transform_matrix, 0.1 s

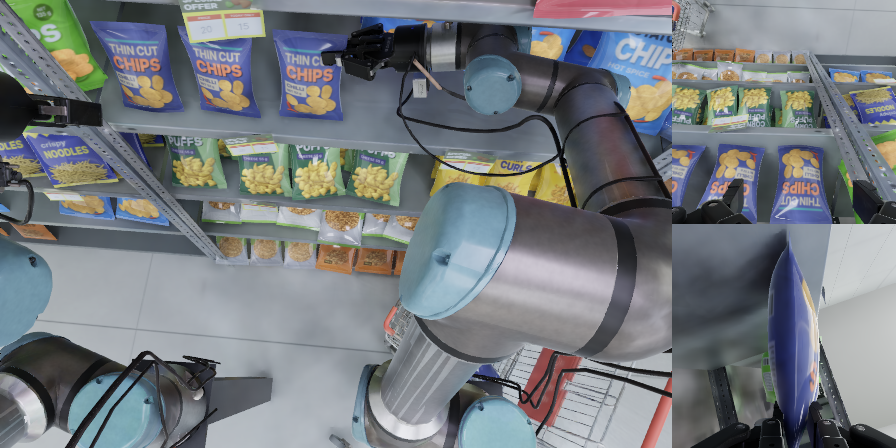R 608 2 152, 7 97 -24, -94 15 32, 22. L 373 329 307, 45 -1 -89, 1 100 -1, 87. Camera 75 -41 840, 31 2 -95, 6 -100 0
right matrix: -0.344 -0.936 0.070 0.608 -0.207 0.149 0.967 0.002 -0.916 0.318 -0.245 0.152; gripper: 0.022
left matrix: -0.893 0.006 0.451 0.373 0.000 1.000 -0.014 0.329 -0.451 -0.012 -0.893 0.307; gripper: 0.087

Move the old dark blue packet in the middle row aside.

right matrix: -0.325 -0.940 0.105 0.608 -0.187 0.172 0.967 -0.002 -0.927 0.295 -0.232 0.163; gripper: 0.000
